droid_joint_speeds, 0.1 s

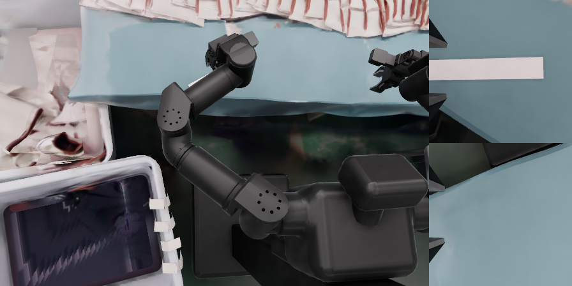R joints -62 -63 68 -109 9 64 82, 444 -349 101, 0 0 -100, 94 -34 0, 54. L joints -69 47 -77 -102 -4 82 -75, 472 268 78, 0 0 -100, -87 -48 0, 54. Camera 73 447 1149, 13 -16 -98, -2 -99 16

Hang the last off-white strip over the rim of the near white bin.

[0.00, 0.00, 0.00, 0.00, 0.00, 0.00, 0.00, 0.49, 0.02, 0.03, 0.01, -0.04, 0.01, 0.01, 0.01, 0.49]
